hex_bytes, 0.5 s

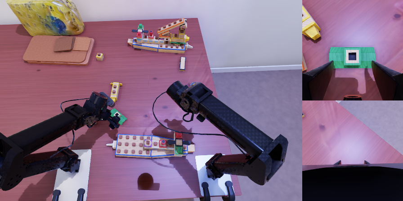R 188 696 334, 36 87 35, 70 0 -72, 49. L -184 802 346, 33 87 36, 75 -1 -66, 62. Camera 851, 0 88 47, 100 0 0

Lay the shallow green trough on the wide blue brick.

80080080080080080070E8077FF8D88008008004BF
